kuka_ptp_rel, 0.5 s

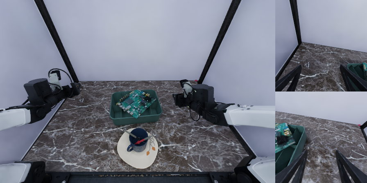R joints 33 80 36 20 17 5, 376 -236 159, 91 18 -38, 21 -98 4, 66. L joints -3 70 34 21 2 -13, 395 381 209, 97 -6 -25, 0 -97 22, 95. Camera -86 2 578, 76 1 -65, 0 -100 -1

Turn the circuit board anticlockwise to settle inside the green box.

R: PTP_REL {A1 5.07, A2 7.66, A3 10.28, A4 -8.80, A5 -6.14, A6 -2.04}
R: GRIP(36.3)
